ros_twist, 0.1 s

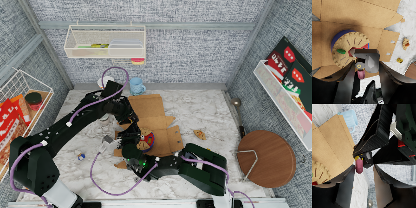R 320 79 183, 96 29 -1, 9 -26 96, 33. L 363 84 187, 46 -34 -82, 30 -81 50, 40. Camera -76 -17 806, 65 -2 -76, -2 -100 1

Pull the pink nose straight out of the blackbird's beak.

right_twist: {linear: {x: 0.000, y: 0.000, z: 0.000}, angular: {x: 0.00, y: 0.00, z: 0.00}}
right_gripper: {position: 0.032}
left_twist: {linear: {x: 0.000, y: 0.000, z: 0.000}, angular: {x: 0.00, y: 0.00, z: 0.00}}
left_gripper: {position: 0.000}
